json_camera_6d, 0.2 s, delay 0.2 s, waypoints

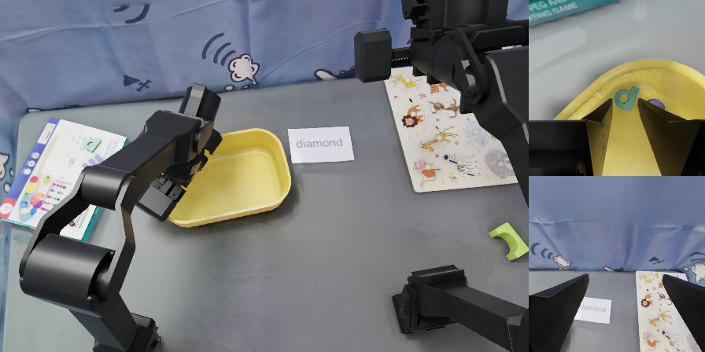R 202 -194 623, -11 -44 89, 99 -15 5, 85. L -164 6 823, -25 23 94, 51 -79 33, 30. Camera 784, 1 -38 -93
{"right": {"position": [0.202, -0.194, 0.623], "rotation": [-0.113, -0.888, -0.447, 0.988, -0.150, 0.048], "gripper": 0.085}, "left": {"position": [-0.164, 0.006, 0.823], "rotation": [-0.824, -0.561, -0.081, 0.507, -0.794, 0.335], "gripper": 0.030}}

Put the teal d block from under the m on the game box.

{"right": {"position": [0.202, -0.194, 0.622], "rotation": [-0.114, -0.887, -0.448, 0.987, -0.151, 0.048], "gripper": 0.085}, "left": {"position": [-0.165, 0.006, 0.825], "rotation": [-0.825, -0.560, -0.079, 0.506, -0.794, 0.337], "gripper": 0.021}}
